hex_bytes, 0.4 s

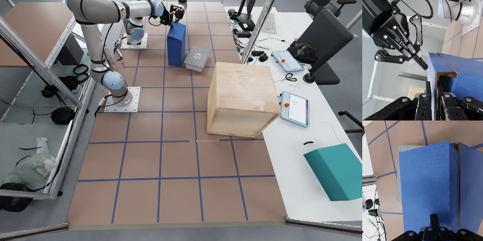R -61 703 1251, 57 82 -10, -80 57 15, 0. L -32 719 1343, -22 0 -98, -20 98 5, 10. Camera 993, 2 87 49, 100 -2 0

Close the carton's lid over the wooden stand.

8067EC7E7800800800FFF7F07F178880B7F87E2E87
